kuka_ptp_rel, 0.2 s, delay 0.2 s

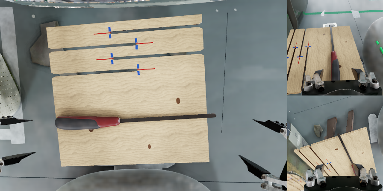R joints -102 2 52 111 -136 16 46, 372 -261 381, 21 58 -79, -94 35 0, 65. L joints -3 -18 63 -99 -40 -2 50, 369 152 333, -1 -75 -66, -100 2 -1, 64. Camera 529 -159 954, -13 13 -98, -4 -99 -12

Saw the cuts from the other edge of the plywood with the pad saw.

END
